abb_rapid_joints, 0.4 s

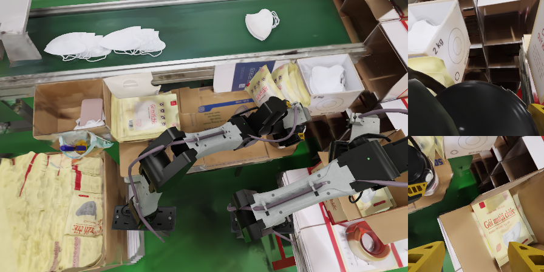R joints -70 63 90 -88 -23 -57, 131 -367 333, 53 -29 -79, -18 -96 23, 52. L joints -57 112 79 5 10 15, 288 -292 182, 34 -82 -45, -94 -30 -16, 83. Camera -117 -5 967, 41 1 -91, 2 -100 0
T_ROB_R: MoveAbsJ [-69.7,62.9,90.2,-87.6,-23.1,-56.9], vmax, fine, tool0;
T_ROB_R: g_MoveTo 51.6;
T_ROB_L: MoveAbsJ [-56.5,111.8,79.4,5.0,10.1,15.1], vmax, fine, tool0;
T_ROB_L: g_MoveTo 82.8;

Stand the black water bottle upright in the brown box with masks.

T_ROB_R: g_MoveTo 52.0;
T_ROB_L: MoveAbsJ [-56.4,99.7,75.0,-1.5,7.9,12.9], vmax, fine, tool0;
T_ROB_L: g_MoveTo 41.5;
